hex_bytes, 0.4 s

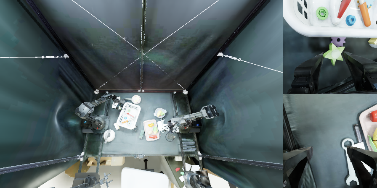R 304 1138 135, 6 96 -28, -97 12 22, 56. L -235 1185 408, 29 91 -28, -25 -21 -95, 41. Camera 1269, 2 90 44, 100 -2 0

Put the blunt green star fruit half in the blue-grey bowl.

80080080080080080012695E8675E9804804809FFF
